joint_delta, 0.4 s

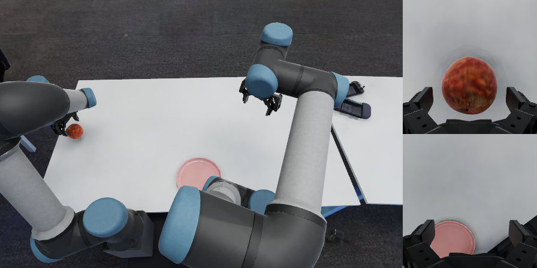R joints -204 -117 115 -90 -91 17, 331 -258 362, 1 -3 -100, -66 -75 1, 85. L joints -161 -66 111 -136 -90 127, 475 556 80, 0 0 -100, -95 30 0, 85. Camera -193 -31 999, 55 -3 -84, -5 -100 1

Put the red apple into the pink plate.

L500528511461500500500
